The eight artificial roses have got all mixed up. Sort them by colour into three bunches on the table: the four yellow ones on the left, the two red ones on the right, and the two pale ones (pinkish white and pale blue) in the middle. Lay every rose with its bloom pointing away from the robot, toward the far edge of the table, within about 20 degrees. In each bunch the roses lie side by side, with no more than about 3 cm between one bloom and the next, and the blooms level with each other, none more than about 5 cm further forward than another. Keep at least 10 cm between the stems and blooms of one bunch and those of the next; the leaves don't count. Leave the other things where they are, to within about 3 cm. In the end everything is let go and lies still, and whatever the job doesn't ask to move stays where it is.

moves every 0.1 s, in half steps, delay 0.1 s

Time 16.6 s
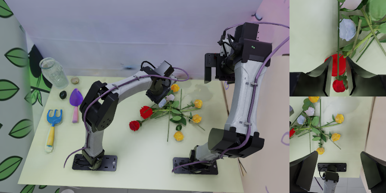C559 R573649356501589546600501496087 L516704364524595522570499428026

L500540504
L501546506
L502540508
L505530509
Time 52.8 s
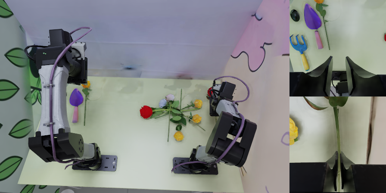C559 R595717354525586544597479486004 L436656360502588547600500498026

R496526506502492504498
R493526504502492504498
R493526504500492504498
R492526502500492504498
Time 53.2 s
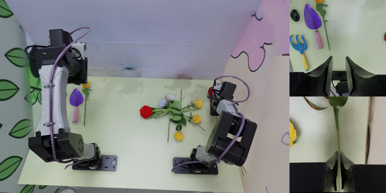C559 R596716354526586545597478486003 L436656360502588547600500498026

R492528502500492504498
R492528502500492504498
R492528502500492504498
R492528502500492504498
R491528500500492504498
R493524499500494504498
R496512500
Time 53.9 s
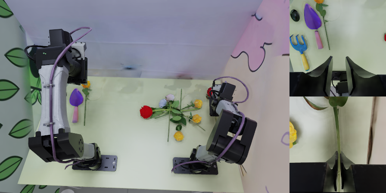C559 R595719354524586545597479488003 L436656360502588547600500498026

R500506504
R499506503
R498506501
R498506501
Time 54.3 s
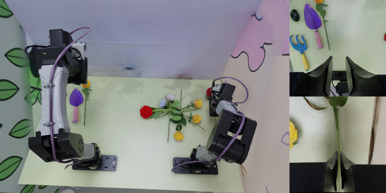C559 R595719355524586546597479489003 L436656360502588547600500498026

R498508501
R498508501
R498508501
R497508499
R497508499
R499506498
R499506498
R499506498
R499506498
R499506498
R499506498499500503524
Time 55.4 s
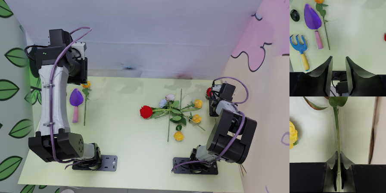C559 R595719355523586546597480489003 L436656360502588547600500498026

R499506498499500503524
R499506498499500503518
R491510496
R490510494
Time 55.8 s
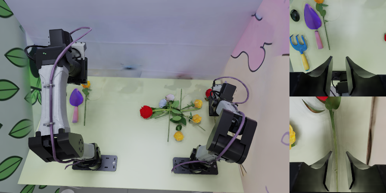C559 R596719355524585547597479489026 L436656360502588547600500498026

R491510496
R491510496
R491494496
R491478496
R487436493496500504500
R486396494
R452382489496508506500
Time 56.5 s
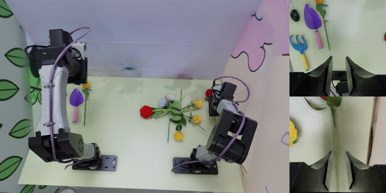C559 R596716355523587545597480489026 L436656360502588547600500498026

R416392475490514512500
R360442449476518519500
R339478429466526522500
R329492418462526522500
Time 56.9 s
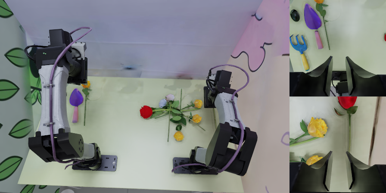C559 R580702357516588544599486491026 L436656360502588547600500498026

R336490419464528518500
R350482430470524515505
R360486436471522513505
R389492444471520508505
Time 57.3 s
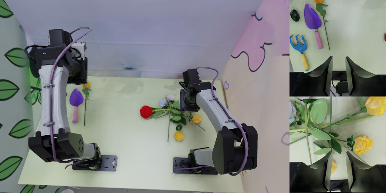C559 R550701349504595530600498493029 L436656360502588547600500498026

R408492450474518506500
R443500462479518504500
R462506470486514503500
R486512476489512501500
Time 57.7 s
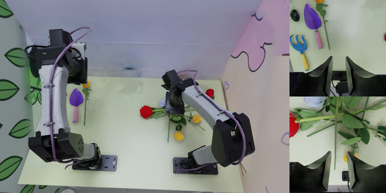C559 R534702344501598521599501490032 L436656360502588547600500498026

R495512480491508500500
R501510484492506497500
R503510483492504497500
R504508482492504497500
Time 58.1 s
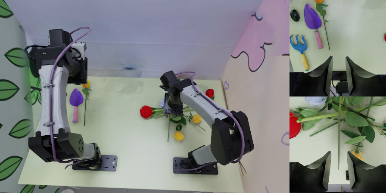C559 R533703343501598519599502486032 L436656360502588547600500498026

R504506482494504496500
R504506482494504496500
R504506482494502496500
R504506482494502496500
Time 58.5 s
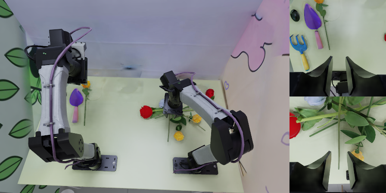C559 R533703343501598519599502486032 L436656360502588547600500498026

R504506482494502496500
R504504482494502496500
R504504485494502496500
R504504485494502496500
R504504485494502496500
R504504485494502496500
R504504485494502496500
R502504486
R503504487
R505502488
